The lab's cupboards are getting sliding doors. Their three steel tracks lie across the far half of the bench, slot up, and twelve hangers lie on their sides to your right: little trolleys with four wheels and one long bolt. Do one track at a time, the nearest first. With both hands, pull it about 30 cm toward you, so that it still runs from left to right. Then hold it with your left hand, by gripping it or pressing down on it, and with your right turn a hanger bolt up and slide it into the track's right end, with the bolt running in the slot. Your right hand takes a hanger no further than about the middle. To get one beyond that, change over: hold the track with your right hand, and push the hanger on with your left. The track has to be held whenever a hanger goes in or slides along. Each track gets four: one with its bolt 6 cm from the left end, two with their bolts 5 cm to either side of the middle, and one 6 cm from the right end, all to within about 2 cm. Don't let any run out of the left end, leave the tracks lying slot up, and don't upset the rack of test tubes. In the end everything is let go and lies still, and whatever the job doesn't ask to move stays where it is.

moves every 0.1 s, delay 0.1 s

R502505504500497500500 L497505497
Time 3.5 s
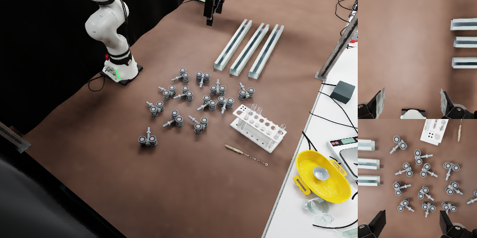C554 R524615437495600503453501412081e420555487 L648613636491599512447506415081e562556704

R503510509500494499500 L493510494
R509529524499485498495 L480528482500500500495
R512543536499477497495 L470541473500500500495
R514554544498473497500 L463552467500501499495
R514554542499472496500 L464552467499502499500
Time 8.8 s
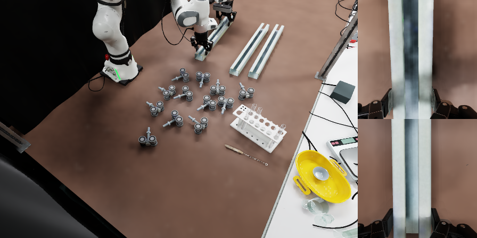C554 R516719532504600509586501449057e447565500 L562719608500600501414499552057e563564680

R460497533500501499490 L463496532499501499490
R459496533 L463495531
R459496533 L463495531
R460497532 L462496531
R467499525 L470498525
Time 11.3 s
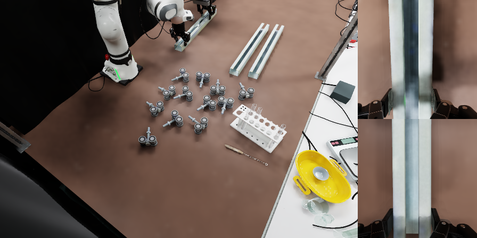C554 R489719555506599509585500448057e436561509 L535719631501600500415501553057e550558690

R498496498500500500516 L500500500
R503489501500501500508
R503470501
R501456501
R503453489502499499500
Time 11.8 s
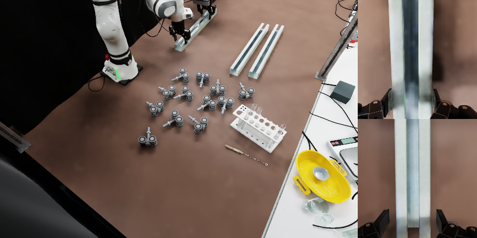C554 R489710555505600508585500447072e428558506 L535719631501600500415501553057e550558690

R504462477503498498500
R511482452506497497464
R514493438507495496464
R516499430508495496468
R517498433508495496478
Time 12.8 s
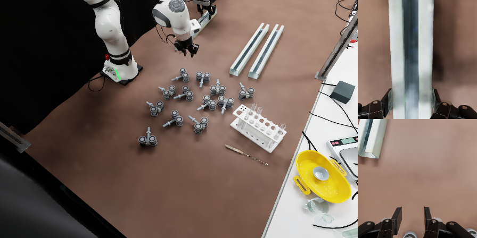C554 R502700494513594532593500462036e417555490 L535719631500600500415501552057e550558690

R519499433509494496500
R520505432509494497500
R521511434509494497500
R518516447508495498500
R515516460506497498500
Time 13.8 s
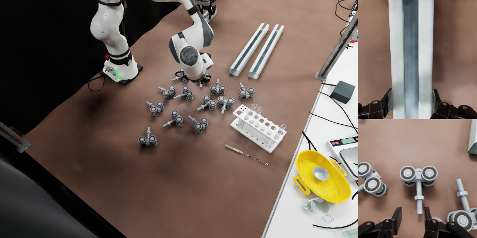C554 R511708455513586549596501473036e444564480 L535719631501600500415501552057e550558690

R503498500
R503498500
R503498500
R502499500
hold
hold
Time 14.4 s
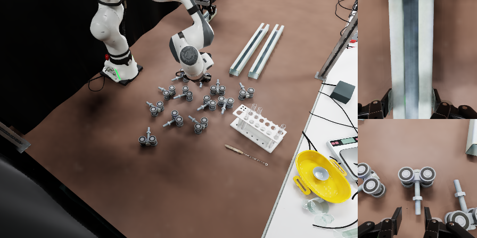C554 R512708455514586550596500472036e445565480 L535719631501600500415501552057e550558690

hold
R502505501
R503509502
R505524505
R507534508
R505530506500499500464
R504518503500499500464
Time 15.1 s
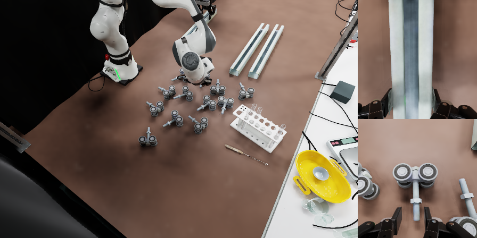C554 R514720459513586550596501473033e450568479 L535719631501600500415501552057e550558690

R503502499500500499467
R501500500500500500477
R500500501500500500488
R500500501500500500488
R500500501500500500488
R500498501
R500495502
R501485504
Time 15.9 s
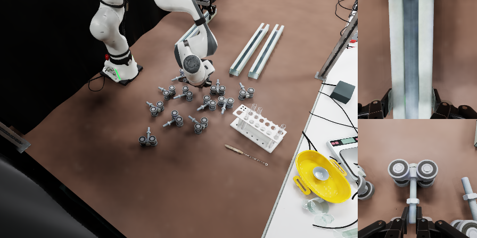C554 R514720459514586550596500473012e452569479 L535719631501600500415501552057e550558690

R502476506
R502470507
R500472507
R500479506494500503490
R501484506489500504490
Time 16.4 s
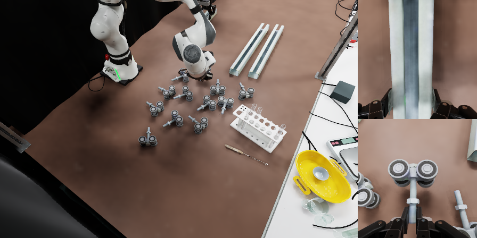C554 R516708462513588545596500473012e441563483 L535719631501600500415501552057e550558690

R502478509479500506490
R500472509474500508490
R500476505481501505490
R498475503488501504490
R499470494489501504490
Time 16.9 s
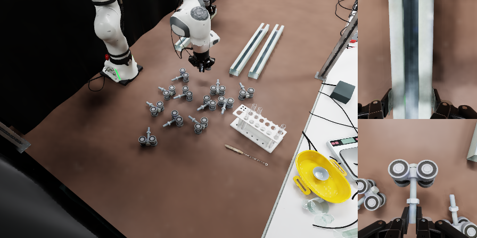C554 R516698465505598517596500473012e428557487 L535719631501600500415501552057e550558690

R501465500491500503490
R500472504
R498491496
R500498496
hold
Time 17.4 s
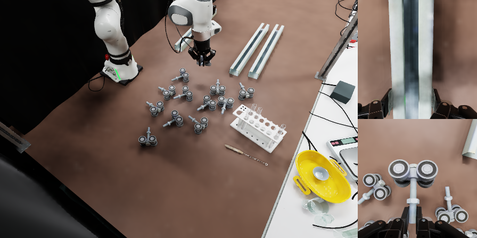C554 R516688465503599510596500473012e420555487 L535719631501600500415501552057e550558690

hold
hold
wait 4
R497499505498504501490
R494499509495508502490
R487500521490514505490
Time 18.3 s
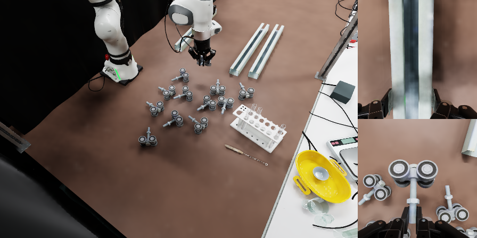C554 R515688467501600506595501467012e420555487 L535719631501600500415501552057e550558690

R485500523489516506490
R482500528486519508490
R486498520488517506490
R481498528486521511490
R486498522490518509490
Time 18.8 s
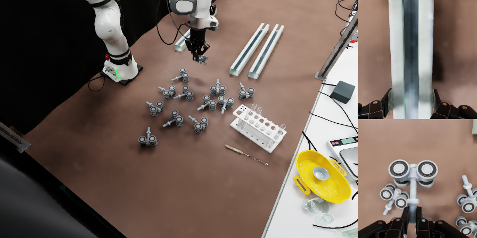C554 R505688481484597485575502434012e421555492 L535719631501600500415501552057e550558690

R481498534486524515490
R474500543485535521490
R465499557485539529490
R473498560491539529490
R471498552495540529490
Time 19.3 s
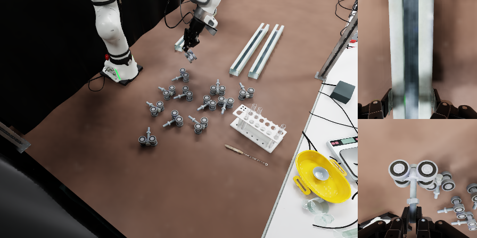C554 R491687503440579485526502403012e436560498 L535719631501600500415501552057e550558690

R468500552500541527490
R470503556503540524490
R471513553504537513490
R473522548503534505490
R480528532501522500490
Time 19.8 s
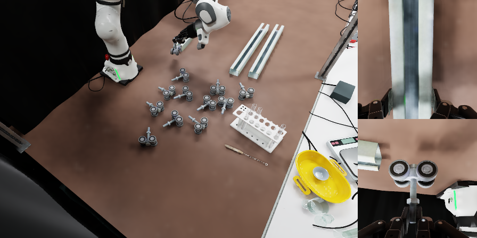C554 R476693529425554538456502410012e450567499 L535719631501600500415501552057e550558690

R487526518501511500490
R500519506500503499490
R501510503
R499501502
hold
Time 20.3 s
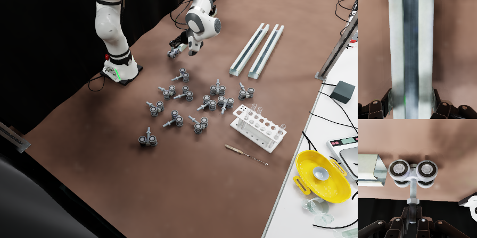C554 R473700533429555544448503414012e450567499 L535719631501600500415501552057e550558690

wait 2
R500501503
R501501504
R503503507
R505505510
R505504510
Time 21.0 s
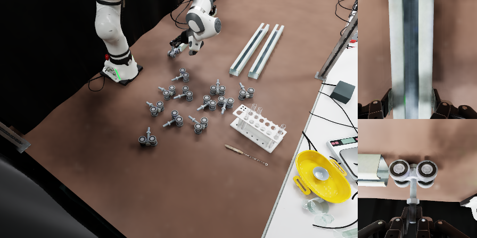C554 R474702536429555545448503414012e451568499 L535719631501600500415501552057e550558690

R503502506
R504500506
R506500508
R505500508
R503501506
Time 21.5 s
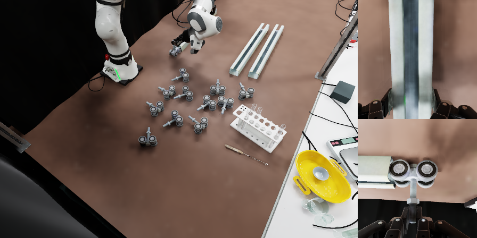C554 R476702539429555545448503414012e453569500 L535719631501600500415501552057e550558690

R501500502
hold
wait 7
R501500502
R502500504
R506500510
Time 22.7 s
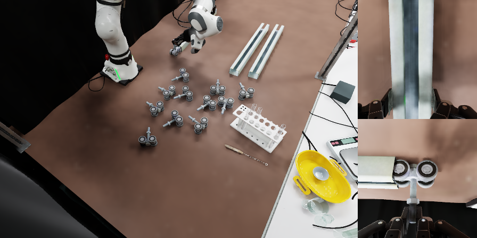C554 R477702541429554545448503415012e454570501 L535719631501600500415501552057e550558690

R509500514
R512500518
R512500519
R511500518
R511500516500501500490
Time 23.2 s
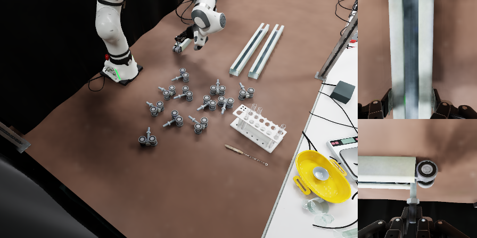C554 R482702549429554545448503415012e456572503 L535719631501600500415501552057e550558690

R507500510500501500522
R504500505500501500522
R501505503500500500522
R501512504500500499512
R501517505
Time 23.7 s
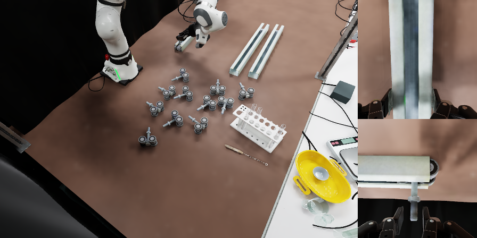C554 R484703552429554546447503415034e458574504 L535719631500600500415501552057e550558690

R502517505
R510510513498500497500
R516505522498501496500
R524502538497502493500
R528503545497503492500
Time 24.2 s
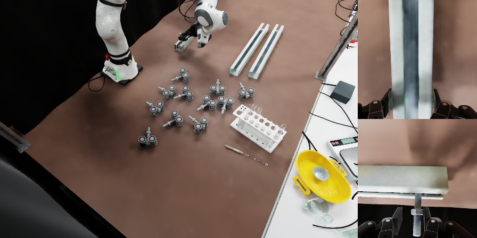C554 R490706562433558546446504416034e461577508 L535719631500600500415501552057e550558690

R531504547496504491500
R530504546496504492500
R530504545496503491500
R531504546497503491500
R530504545497503492500
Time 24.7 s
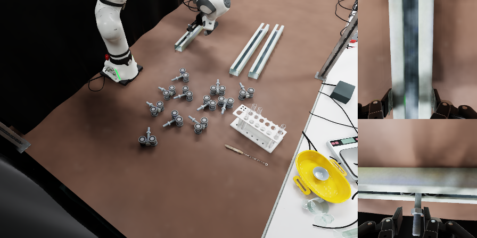C554 R506706586446570546442508419034e461580515 L535719631500600500415501552057e550558690

R528504542497503493500
R520505527497502495500
R511503515498501496500
R504503502
R503503499
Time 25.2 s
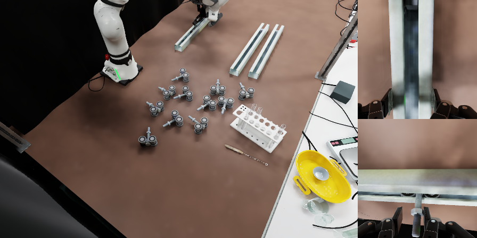C554 R513707599453575546440510421034e463584521 L535719631500600500415501552057e550558690

R501502499
R501502499
R501502499
R501502499
hold
hold
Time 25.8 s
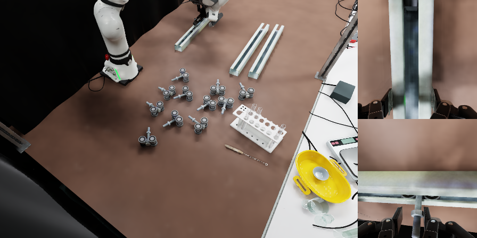C554 R514707599453576546440511421034e462584521 L535719631500600500415501552057e550558690

hold
R500492500
R500484499
R499468497
R498458495
R504471479497502497500
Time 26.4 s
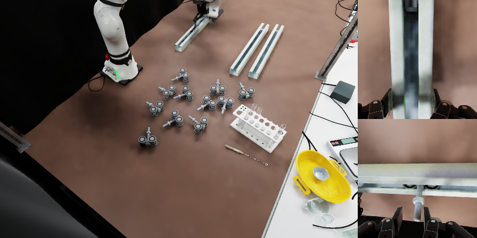C554 R514696599453576546440511421034e459579519 L535719631500600500415501552057e550558690

R511490464494505493500
R518504444490507490500
R521502436489508488500
R523497431488509488500
R522499431487509488500
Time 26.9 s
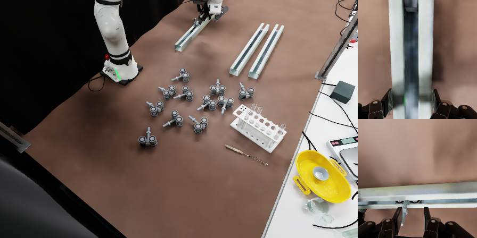C554 R525694571474589537432510427034e450569512 L535719631500600500415501552057e550558690

R522501432486509489500
R523501434486509489500
R522500433486509490500
R523500432485510490500
R522500432485510491500
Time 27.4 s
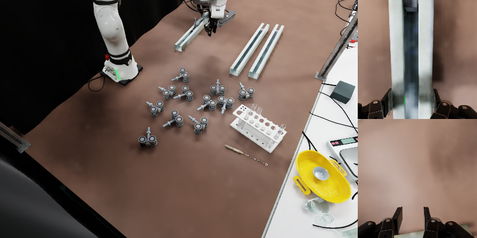C554 R538694535498599515422507437034e444564506 L535719631500600500415501552057e550558690

R523500432485510491500
R523500433484510492500
R524499433483510492500
R524500433483510493500
R525500432483510494500
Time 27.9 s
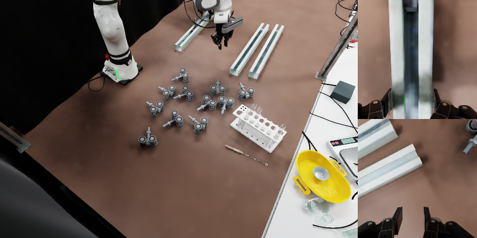C554 R552694496514597482412504452034e447566504 L535719631500600500415501552057e550558690

R525502431483510494500
R526504432483511494500
R525517434483511495500
R525526435483510496500
R520531454487507497500
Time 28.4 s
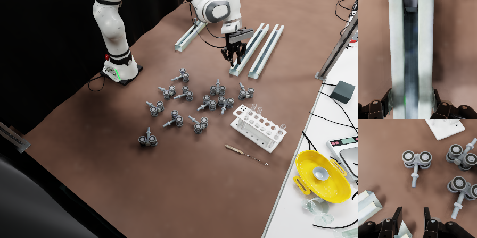C554 R564700464516588454405500467034e457574507 L535719631500600500415501552057e550558690

R513527471492505498500
R505512490497503499500
R502503496
hold
hold
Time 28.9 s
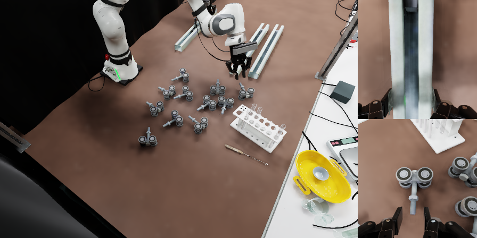C554 R567708457515584448404500472034e467585511 L535719631500600500415501552057e550558690

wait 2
R500504498
R501509497
R503523493
R505534489
R505530491500500500466
R505517495501500499466
R503503500501500500470
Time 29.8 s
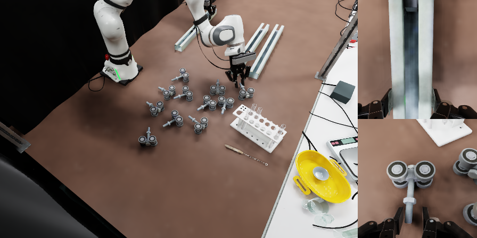C554 R568720453515584447404500471020e472591511 L535719631500600500415501552057e550558690

R501501500501500500480
R500501499500500500488
R500501500500500500488
R500501500500500500488
R500499499
R500496498
R501486496
R502476494
R502465493
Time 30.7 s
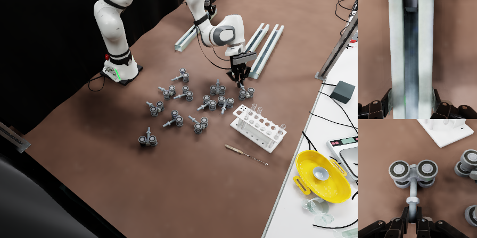C554 R569716452516584448404500471012e471589510 L535719631500600500415501552057e550558690

R501464493
R501462495
R501459497
R498457501501500501490
R494459504503500501490
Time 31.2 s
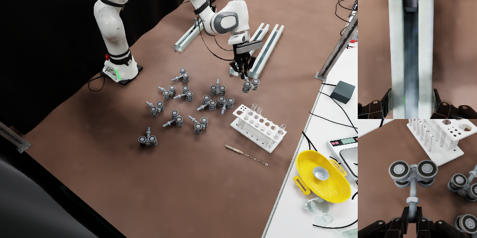C554 R569697450515584448404500471012e462578505 L535719631500600500415501552057e550558690

R478471519513500504490
R463481534523500507490
R450490546532499509490
R449494548534499509490
R447500551535499510490
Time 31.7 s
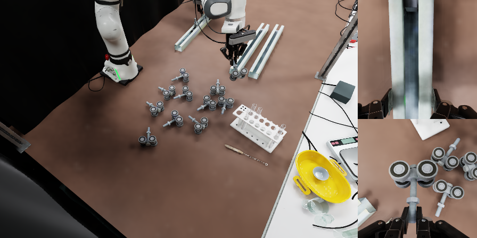C554 R550688467503599487404499472012e447565496 L535719631500600500415501552057e550558690

R448500552535499509490
R449496552535500508490
R448495550535500509490
R449496550534499509490
R451496551534498509490
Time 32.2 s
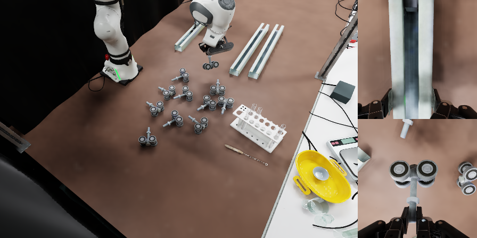C554 R521688494484587547404498471012e439561490 L535719631500600500415501552057e550558690

R449496550532489510490
R448496549530481510490
R451497548518475508490
R451498547508472504490
R449500548501470501490
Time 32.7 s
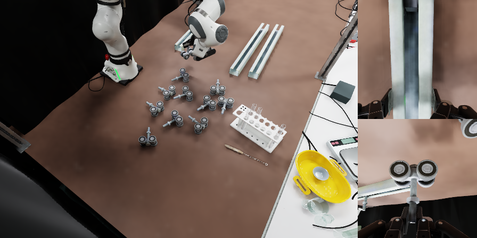C554 R492688518450558564421500439012e445564490 L535719631500600500415501552057e550558690

R447505548500471501490
R459521533500479500490
R471531524500485500490
R489528509501493500490
R498520503
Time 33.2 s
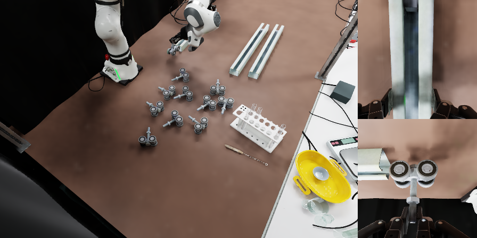C554 R472699535430557542448499415012e446564498 L535719631500600500415501552057e550558690

R504505499
R502498500
R500497501
R500497502
R500497502
R500497502
R501498501
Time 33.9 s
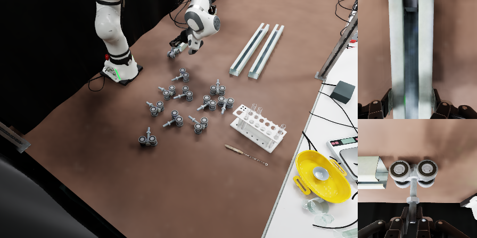C554 R473701535430557543448499415012e450567499 L535719631500600500415501552057e550558690

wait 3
R501500501
R502501503
R504503506499500502490
R506505509499501503490
R506504508
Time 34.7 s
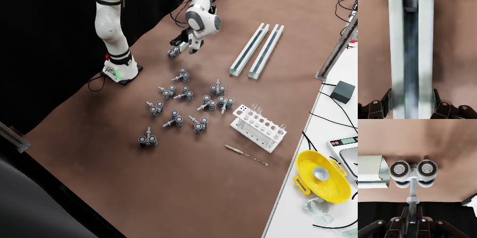C554 R475701537429556543447498415012e450567499 L535719631500600500415501552057e550558690

R504502505
R503499505
R505500509
R505500508
R503501504
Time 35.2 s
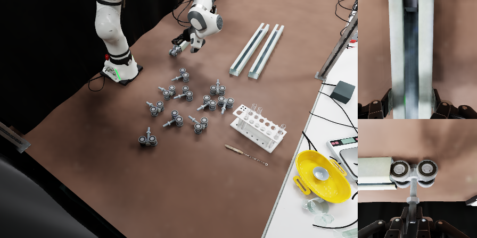C554 R477702540429556543447498415012e453569500 L535719631500600500415501552057e550558690

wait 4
R501501502
R502501504
R506500510
R510500515
R512500519
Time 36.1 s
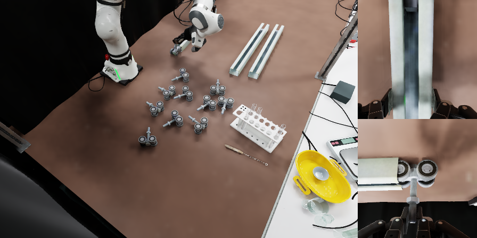C554 R479702544429556543447498415012e454570502 L535719631500600500415501552057e550558690

R512501519
R511500518
R511500517
R507500511500500500522
R504500505500500500522
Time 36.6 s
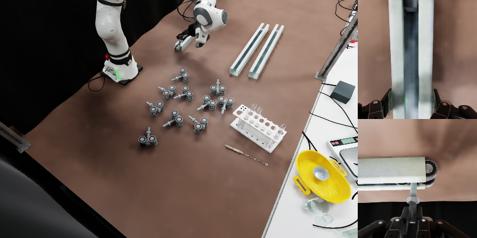C554 R485702552429556543447498415013e458573504 L535719631500600500415501552057e550558690

R501506502500501501521
R500513501500501500512
R500518502
R501516503499499498500
R510508515496499494500
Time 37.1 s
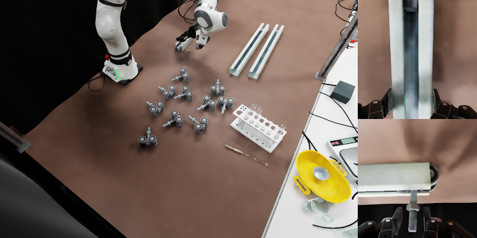C554 R485706553429555544446498416034e459575506 L535719631500600500415501552057e550558690

R516504525494499490500
R524502538491499485500
R528503544489500482500
R530504544489499482500
R527504542490499483500
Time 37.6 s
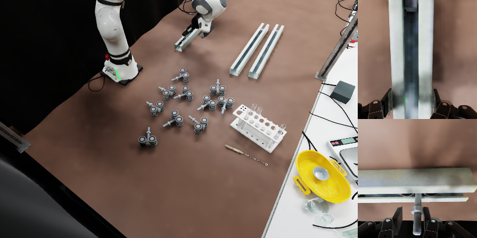C554 R497707573446577533447499415034e455573512 L535719631500600500415501552057e550558690

R520504525493500489500
R512504513496500493500
R505504501
R504503500
R501503500
